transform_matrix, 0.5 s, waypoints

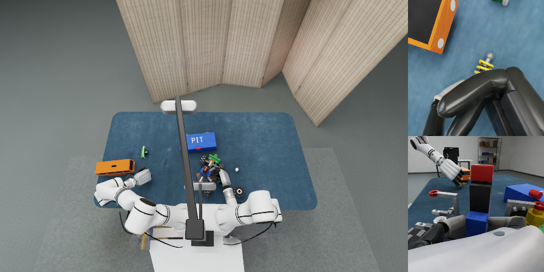R 276 -40 84, 29 95 -15, 96 -29 1, 31, tips -1 93 126, -16 121 152, -14 79 81, -30 80 71, -46 83 61. L 297 403 16, 29 27 -92, 40 -91 -13, 25, tips 0 91 123, 21 117 147, 18 80 81, 34 81 71, 54 79 71. Camera -100 -13 1288, 48 0 -88, -2 -100 -1
right matrix: 0.030 0.957 0.287 0.276 0.144 -0.289 0.947 -0.040 0.989 0.012 -0.146 0.084; gripper: 0.031; thumb: -0.001 0.093 0.126; index: -0.016 0.121 0.152; middle: -0.014 0.079 0.081; ring: -0.030 0.080 0.071; little: -0.046 0.083 0.061
left matrix: 0.869 0.400 0.292 0.297 0.328 -0.907 0.265 0.403 0.371 -0.135 -0.919 0.016; gripper: 0.025; thumb: 0.000 0.091 0.123; index: 0.021 0.117 0.147; middle: 0.018 0.080 0.081; ring: 0.034 0.081 0.071; little: 0.054 0.079 0.071

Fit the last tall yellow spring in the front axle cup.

right matrix: 0.036 0.958 0.283 0.275 0.147 -0.286 0.947 -0.040 0.988 0.007 -0.151 0.081; gripper: 0.000
left matrix: 0.741 0.641 0.200 0.293 0.570 -0.758 0.317 0.341 0.355 -0.121 -0.927 0.018; gripper: 0.000; index: 0.021 0.116 0.147; ring: 0.033 0.081 0.071
